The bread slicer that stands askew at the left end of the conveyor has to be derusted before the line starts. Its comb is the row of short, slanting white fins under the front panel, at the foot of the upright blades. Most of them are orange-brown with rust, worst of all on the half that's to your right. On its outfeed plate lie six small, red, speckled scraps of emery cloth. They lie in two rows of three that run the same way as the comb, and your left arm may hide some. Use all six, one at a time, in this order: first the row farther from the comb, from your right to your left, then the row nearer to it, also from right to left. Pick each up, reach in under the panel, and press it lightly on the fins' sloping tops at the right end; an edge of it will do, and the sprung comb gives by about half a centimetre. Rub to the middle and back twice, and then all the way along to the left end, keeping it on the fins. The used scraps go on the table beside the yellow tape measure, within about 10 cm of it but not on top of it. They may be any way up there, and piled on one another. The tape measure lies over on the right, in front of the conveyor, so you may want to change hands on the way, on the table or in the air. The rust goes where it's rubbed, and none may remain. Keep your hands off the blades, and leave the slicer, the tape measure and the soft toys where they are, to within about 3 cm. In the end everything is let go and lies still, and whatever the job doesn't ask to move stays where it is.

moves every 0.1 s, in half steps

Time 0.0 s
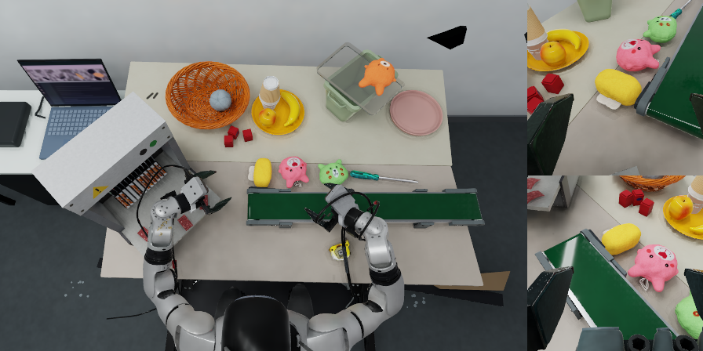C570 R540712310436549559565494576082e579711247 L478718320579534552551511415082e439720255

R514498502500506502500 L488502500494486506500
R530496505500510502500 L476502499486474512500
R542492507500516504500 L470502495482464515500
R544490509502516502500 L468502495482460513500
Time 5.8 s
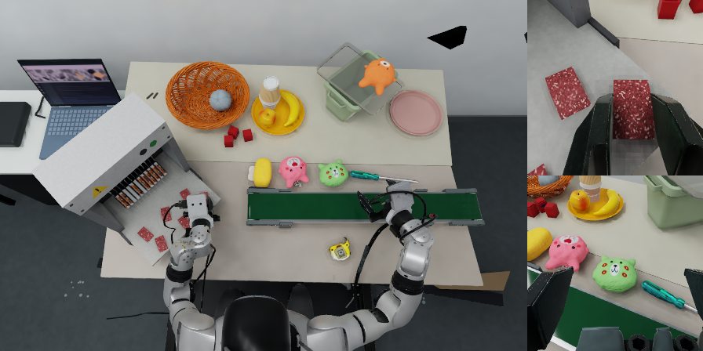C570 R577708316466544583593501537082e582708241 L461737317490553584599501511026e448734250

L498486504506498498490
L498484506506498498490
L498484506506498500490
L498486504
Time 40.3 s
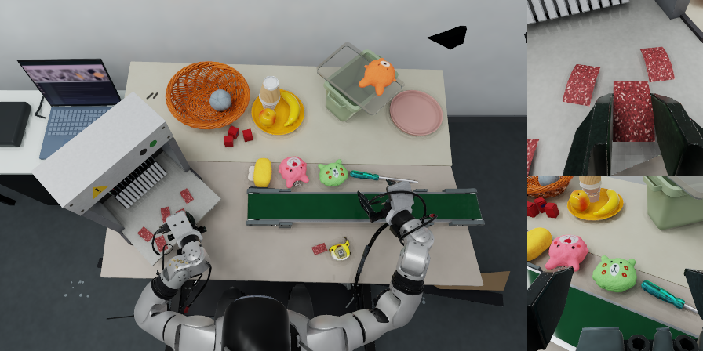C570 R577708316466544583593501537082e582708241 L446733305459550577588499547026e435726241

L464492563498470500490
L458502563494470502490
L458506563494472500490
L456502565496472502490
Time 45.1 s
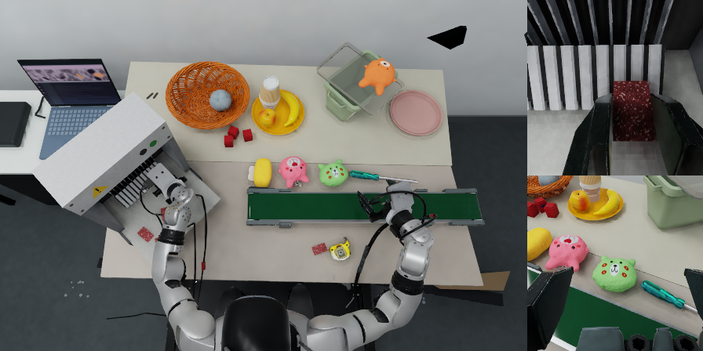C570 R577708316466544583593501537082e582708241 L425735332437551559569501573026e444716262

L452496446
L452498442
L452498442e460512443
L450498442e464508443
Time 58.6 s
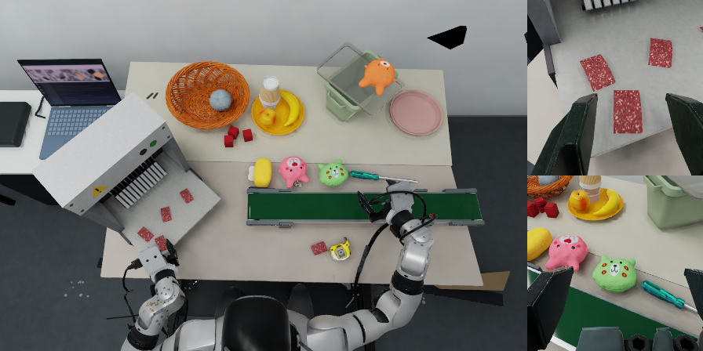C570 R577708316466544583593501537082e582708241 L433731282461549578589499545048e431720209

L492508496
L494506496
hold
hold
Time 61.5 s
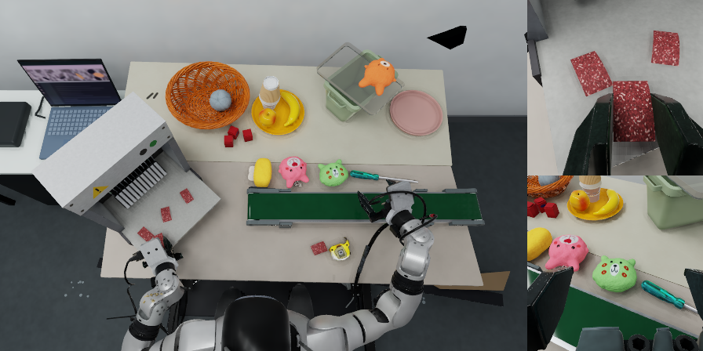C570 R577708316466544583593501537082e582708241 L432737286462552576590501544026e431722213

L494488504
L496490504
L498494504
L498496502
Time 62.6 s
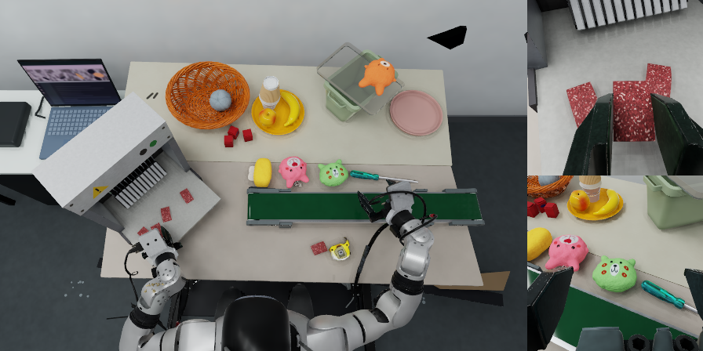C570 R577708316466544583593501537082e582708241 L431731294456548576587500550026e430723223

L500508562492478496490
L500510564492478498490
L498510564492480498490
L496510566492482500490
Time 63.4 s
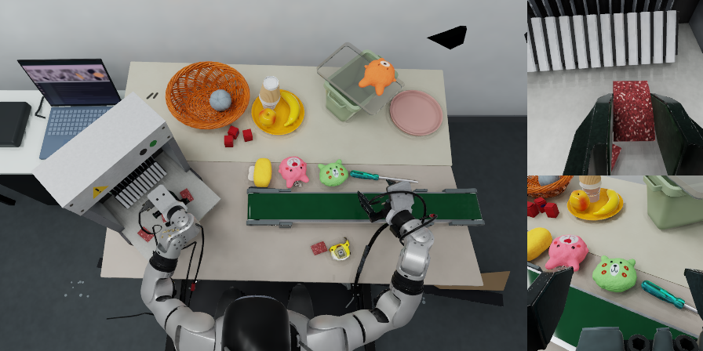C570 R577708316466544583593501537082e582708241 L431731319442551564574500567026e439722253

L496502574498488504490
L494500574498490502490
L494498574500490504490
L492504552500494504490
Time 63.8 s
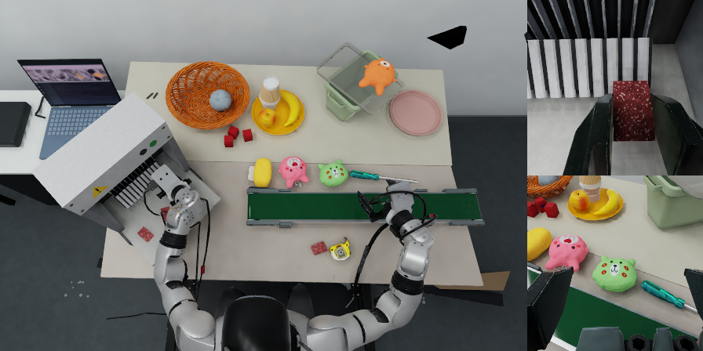C570 R577708316466544583593501537082e582708241 L431733332438552559570501572026e446718263

L487512530
L491508518
L501500522
L498494512
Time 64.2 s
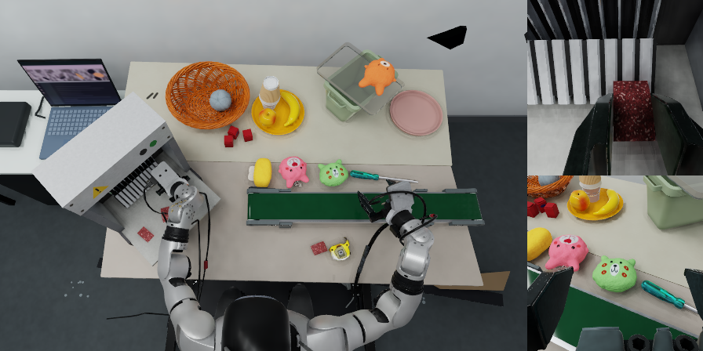C570 R577708316466544583593501537082e582708241 L428736334436552557568502573026e448717265

L494490500
L477490477
L461490459
L450490446
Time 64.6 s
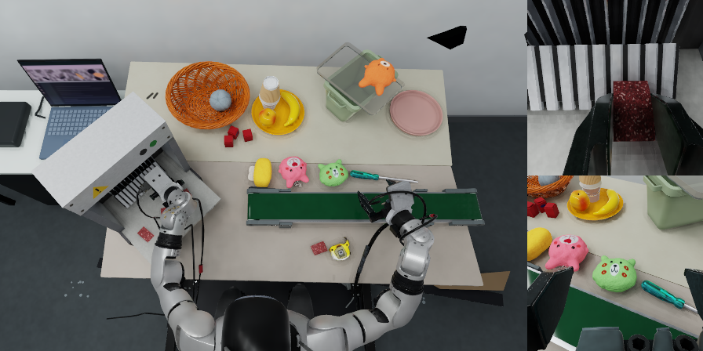C570 R577708316466544583593501537082e582708241 L423736330438550560570501572026e443718260

L452492446
L465492457
L477492471
L498492496
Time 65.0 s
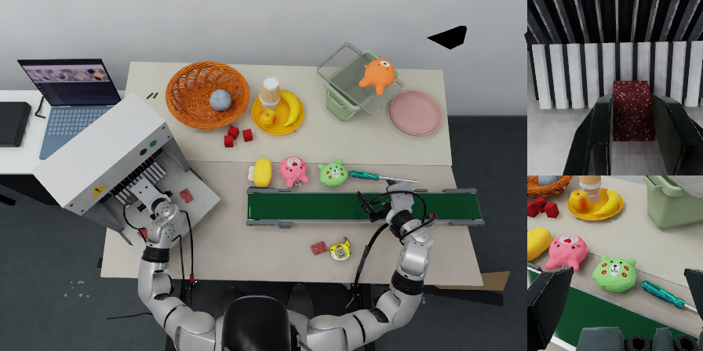C570 R577708316466544583593501537082e582708241 L416736323437551559569502572026e437719254

L512492514
L533494537
L548494550
L554494556
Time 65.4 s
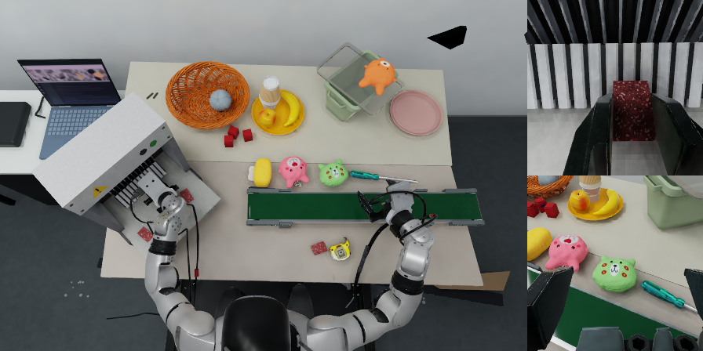C570 R577708316466544583593501537082e582708241 L422735328437551559569501573026e442719259

L552496556
L540494547
L529494535
L508492512
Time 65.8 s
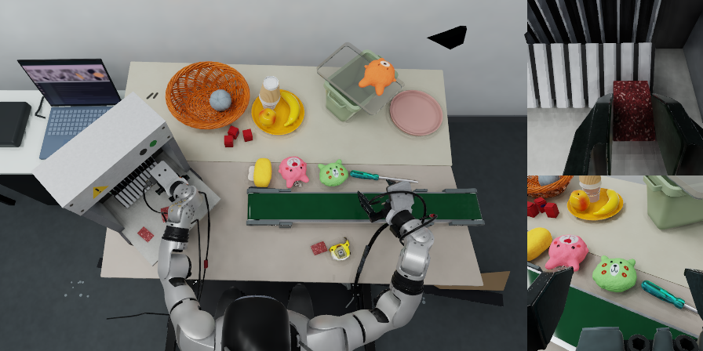C570 R577708316466544583593501537082e582708241 L428736335437551558568501573026e448717265

L496492496
L477492473
L461492457
L452490448
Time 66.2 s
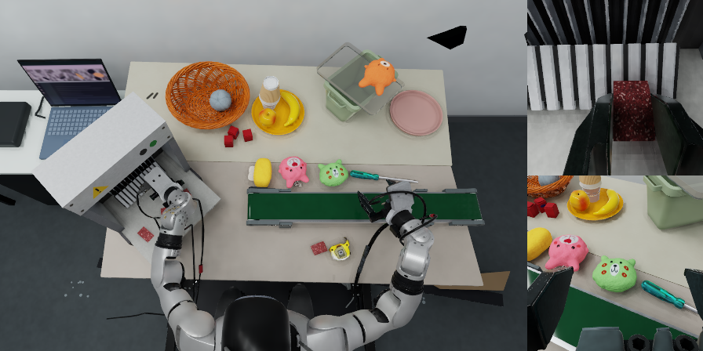C570 R577708316466544583593501537082e582708241 L423736330438550560569501572026e443719260

L452492446
L465492457
L477492471
L498492496
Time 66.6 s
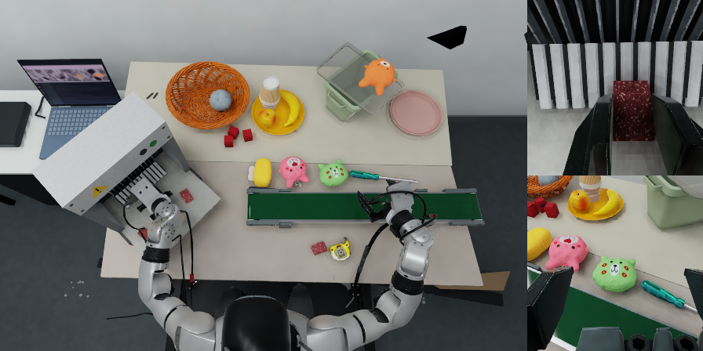C570 R577708316466544583593501537082e582708241 L416736323437551559569502572026e438720254

L514492514
L533492537
L548494552
L552494558
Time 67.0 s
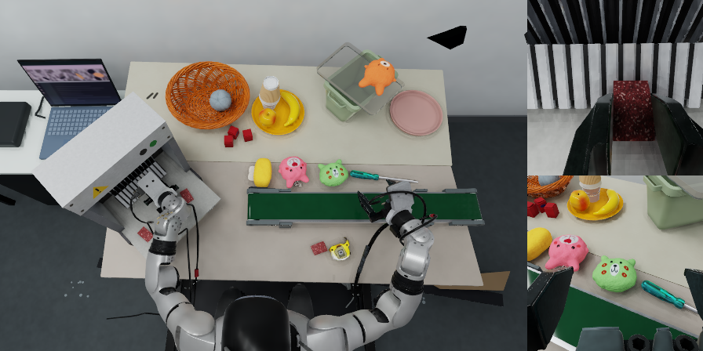C570 R577708316466544583593501537082e582708241 L422735328437551559569501573025e442719259

L552496556
L539496545
L529494535
L508492512
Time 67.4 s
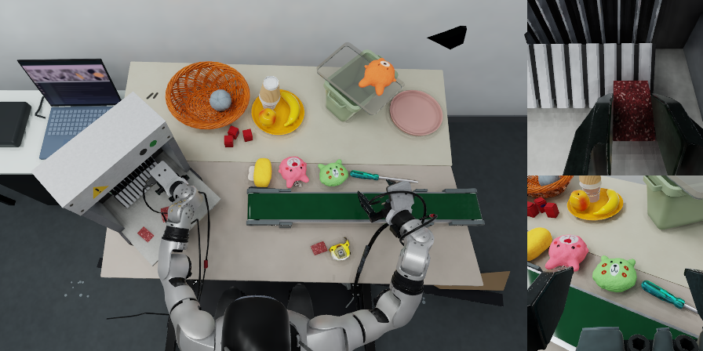C570 R577708316466544583593501537082e582708241 L428736335437551558568501573025e448717265

L496494494
L475492471
L458492453
L450490444
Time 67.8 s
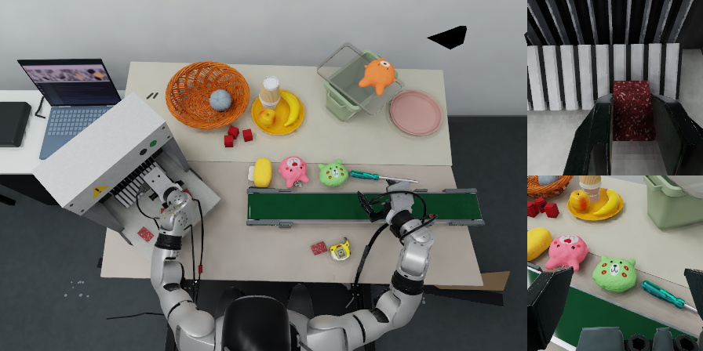C570 R577708316466544583593501537082e582708241 L423736330437550560569501572025e443719260

L450492442
L452492444
L452492444
L452490446
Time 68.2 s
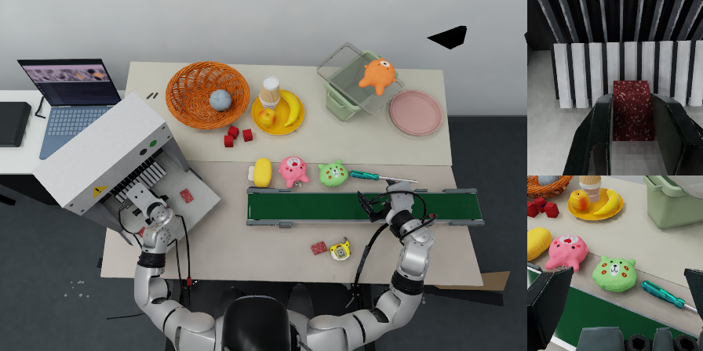C570 R577708316466544583593501537082e582708241 L413736319437551559569502572026e434720249

L454490447
L465490461
L473490471
L491484484
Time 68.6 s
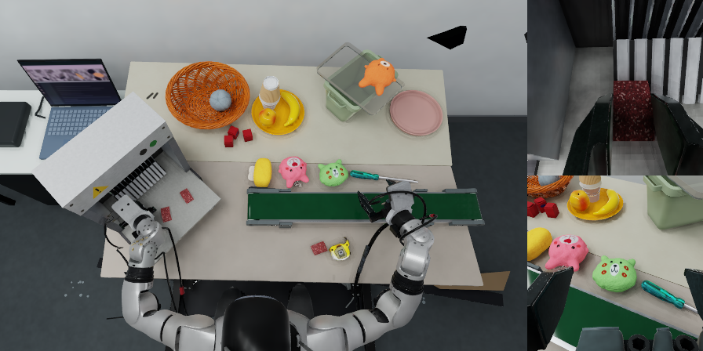C570 R577708316466544583593501537082e582708241 L406736311437551558569502572026e430718241

L504480492
L512466496
L514454494
L524446489e502498508
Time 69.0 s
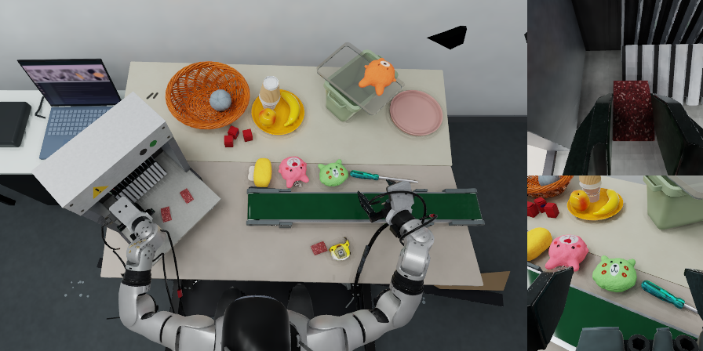C570 R577708316466544583593501537082e582708241 L407732308437552558568503573026e429717240

L536444489e504502512
L526456495
L514474500
L506486504
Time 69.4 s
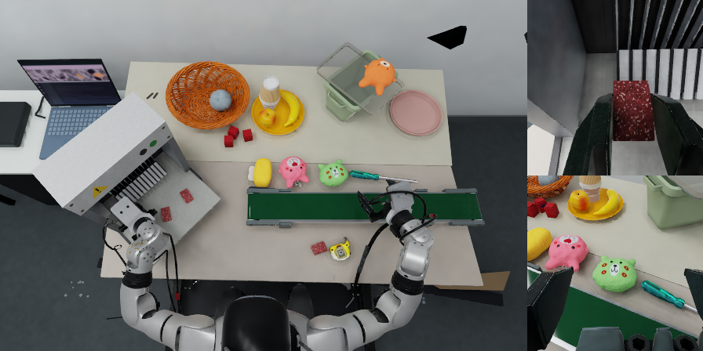C570 R577708316466544583593501537082e582708241 L410727307437551558569502573026e430718241

L504488504
L504488504
L504488504
L504492504
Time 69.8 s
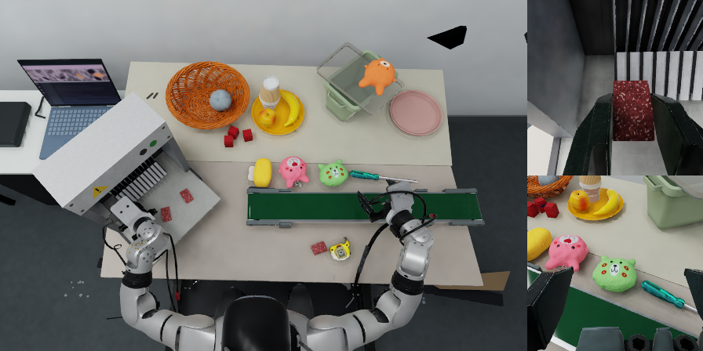C570 R577708316466544583593501537082e582708241 L411726307437551559569501572026e430718241

L502494502
hold
hold
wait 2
L528500507500516500490
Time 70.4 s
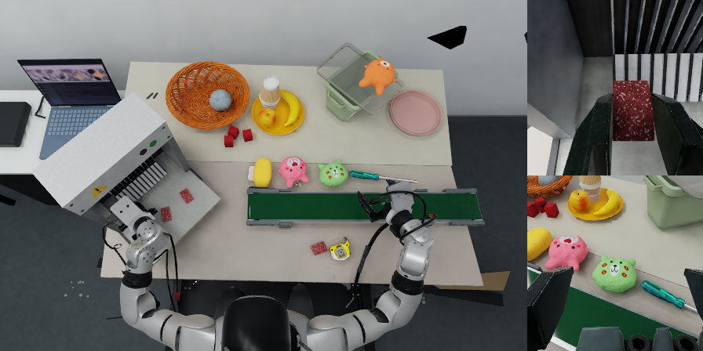C570 R577708316466544583593501537082e582708241 L411725308438551560570501572026e429717241

L557502516500532500490
L575504518500544500490
L581508517498548500490
L582512513498548500490
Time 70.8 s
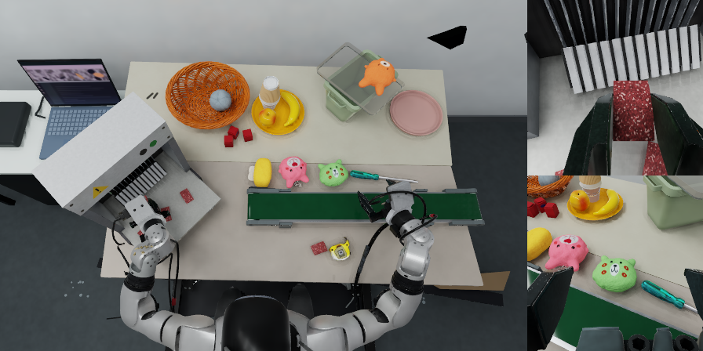C570 R577708316466544583593501537082e582708241 L423725311454550574585501552026e429718240

L584510513498548500490e508516502
L586514509498548498490e510520504
L586512507498546500490
L582510505500546502490
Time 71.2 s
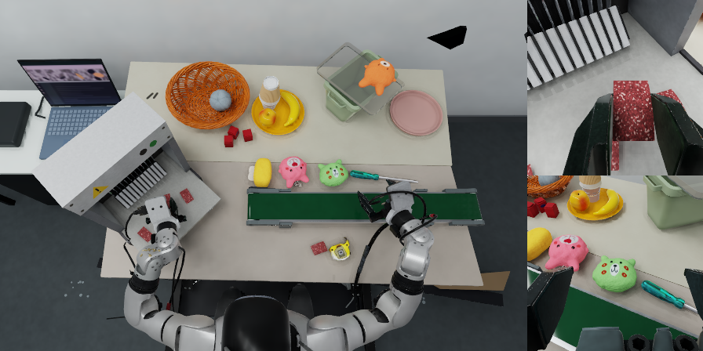C570 R577708316466544583593501537082e582708241 L438726312478551583597500525026e430720241

L586514505498546500490
L588516503498546500490
L588516501498544500490
L586518499498542500490
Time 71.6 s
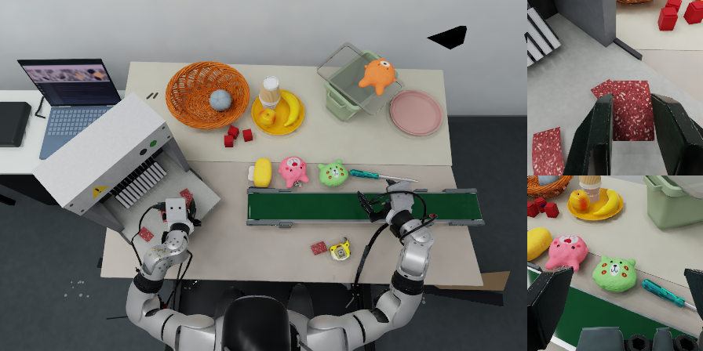C570 R577708316466544583593501537082e582708241 L453728313502550586600500498026e431720242

L588518499498542500490
L588520497498542500490
L586520495498542500490
L586522491498542500490
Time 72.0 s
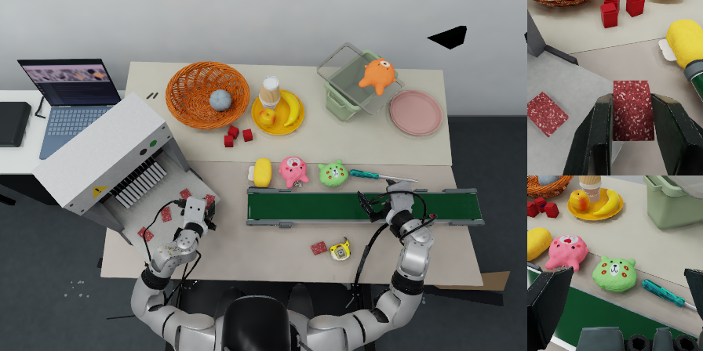C570 R577708316466544583593501537082e582708241 L468730313524550583596500473026e433722245

L586522487498540500490
L585524481498540500490
L583524477498540500490
L581524473498540500490
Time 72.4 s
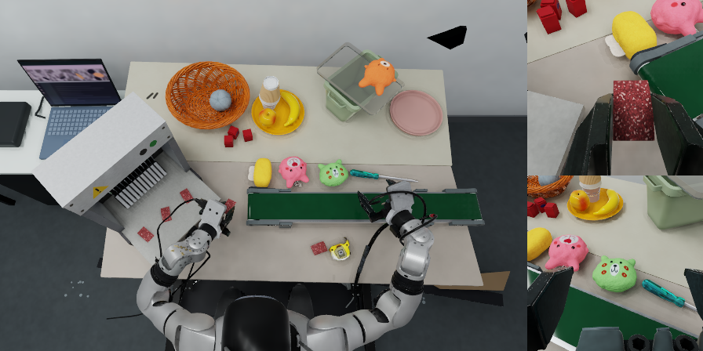C570 R577708316466544583593501537082e582708241 L483733310543551575587500450026e436723248

L581524471498538500490
L581526469500536500490
L583524467500536500490
L581524467500534500490
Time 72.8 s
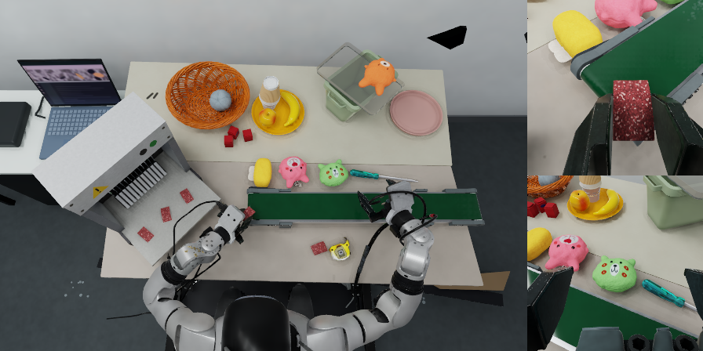C570 R577708316466544583593501537082e582708241 L496737305558551563574500433026e439725251

L581524465500534500490
L581526465500530500490
L581524465500530500490
L581524465498526498490
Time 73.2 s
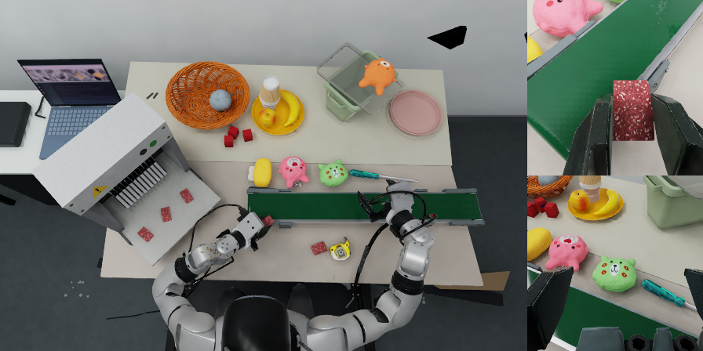C570 R577708316466544583593501537082e582708241 L510740299569551552560500420026e445727254

L577526467498524500490
L579528467498522500490
L577526469500520500490
L579528469500518500490
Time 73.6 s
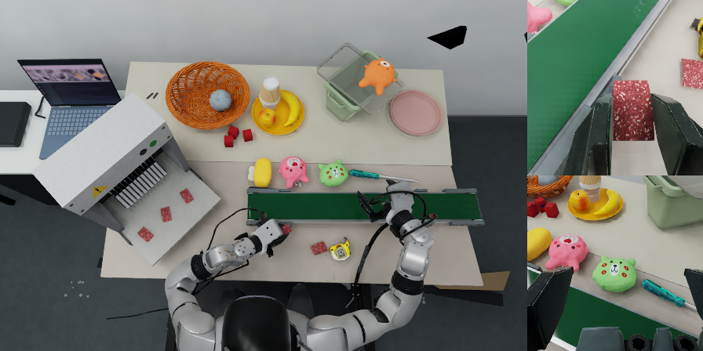C570 R577708316466544583593501537082e582708241 L523745294575551543550500413026e452730258

L579526469500518500490
L579526467500518500490
L577526465500518500490
L577528465500516500490
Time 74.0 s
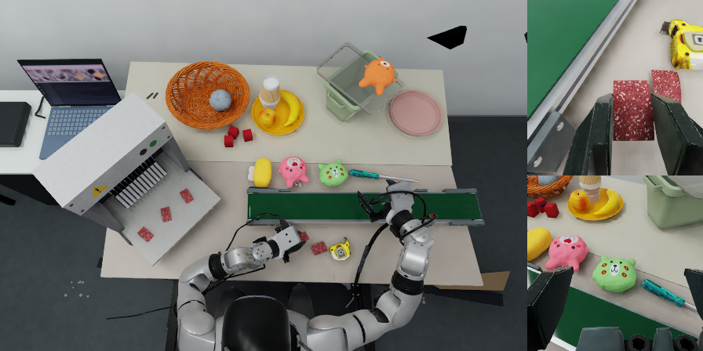C570 R577708316466544583593501537082e582708241 L536749289578551535541500409026e461732259

L579526465500514500490e564516496
L579526465500512500490e566514492
L577526465502510502490
L547522476502506502490
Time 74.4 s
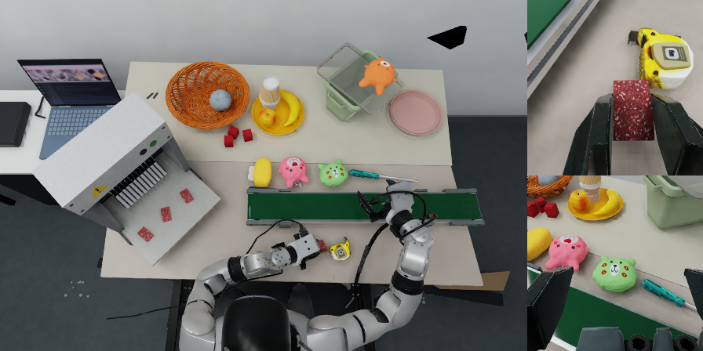C570 R577708316466544583593501537082e582708241 L549753284580552530535499406026e471734259

L526524485
L510528492
L512528490
L512524488
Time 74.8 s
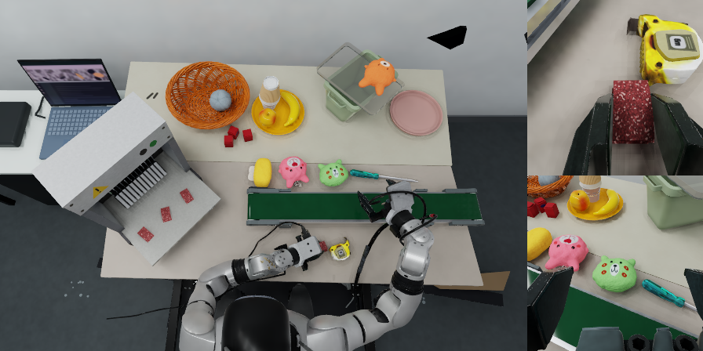C570 R577708316466544583593501537082e582708241 L550758284579552531536501407026e472735258

L512512488500504498523
L512502486500506498523
L512498486498506498519
L512498486
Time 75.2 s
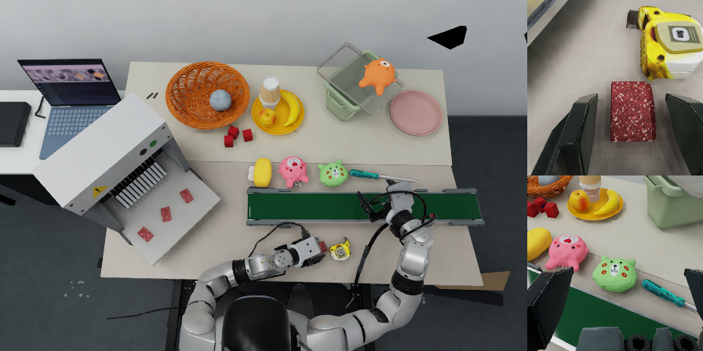C570 R577708316466544583593501537082e582708241 L550760284580552531536500407048e472735257

L512496488
L512494488
L510496490
L506484494
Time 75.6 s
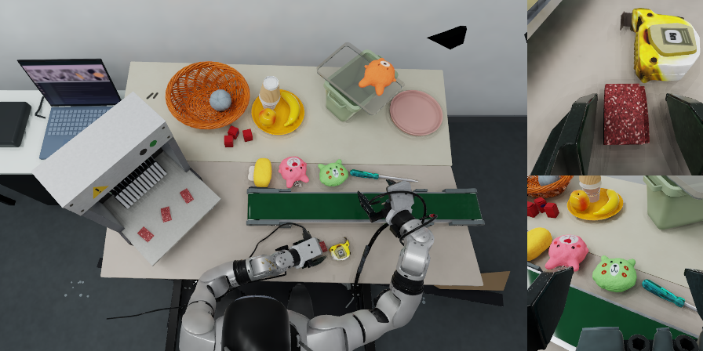C570 R577708316466544583593501537082e582708241 L551759283580552529534500406048e472735257

L504474496
L494456492
L484444493
L486458492
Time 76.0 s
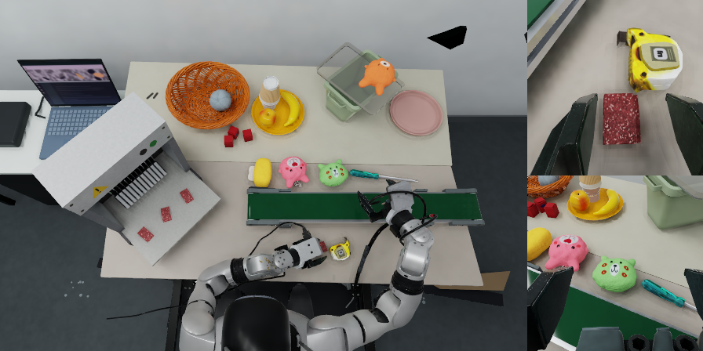C570 R577708316466544583593501537082e582708241 L550752282581552529533500406048e472734259

L492478496
L496494498
hold
hold
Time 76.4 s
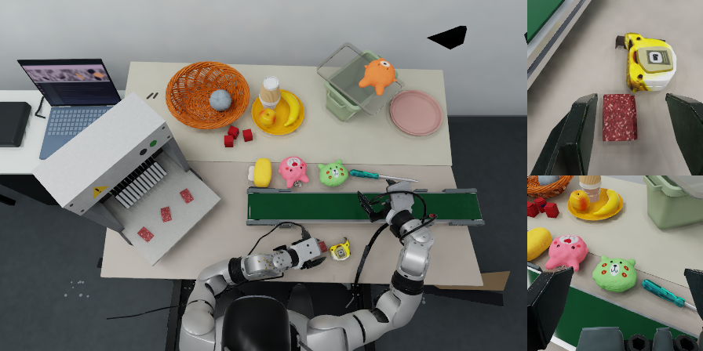C570 R577708316466544583593501537082e582708241 L549751282581552528533500406048e471734259

hold
hold
L478488515500492500500
L457478529500484500500
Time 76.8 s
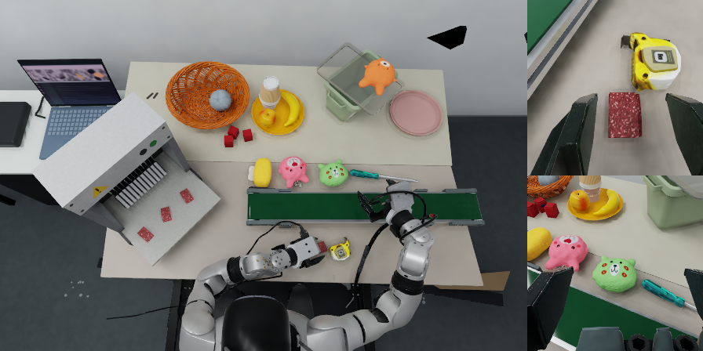C570 R577708316466544583593501537082e582708241 L547750283580552531536500407048e470734259

L445470538500478500500
L443466536500476498500
L441466536500476498500
L439468538500476498500
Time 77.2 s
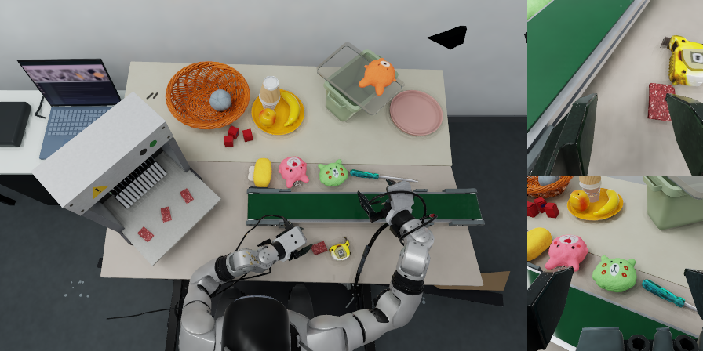C570 R577708316466544583593501537082e582708241 L536744290575551543549501413048e466734258

L437470536498474500500
L435472536498472500500
L435474534498472500500
L433476534500472500500
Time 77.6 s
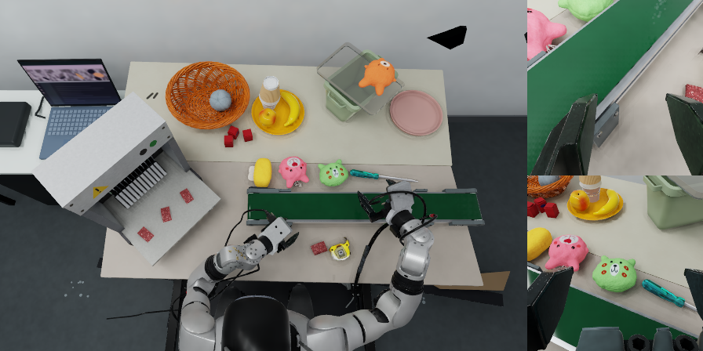C570 R577708316466544583593501537082e582708241 L525738297566551555564500423048e464734258

L431480532500470500500
L431482532498468500500
L429484530498468500500e472492501
L429486528498468500500e462488503
